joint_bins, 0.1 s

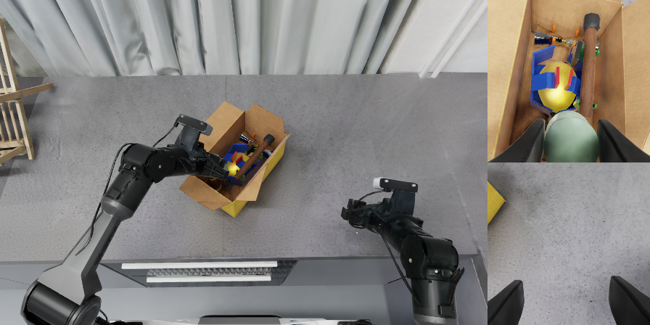R joints -7 54 -58 11 58 -1, 259 -282 184, 65 7 -76, -8 -98 -16, 63. L joints -26 93 -93 -17 58 7, 371 58 188, 43 -46 -78, -53 -83 20, 36. Camera 6 -14 864, 47 0 -88, 0 -100 0

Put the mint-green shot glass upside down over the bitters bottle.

128 128 128 127 128 125 164 127 132 123 134 131 133 80
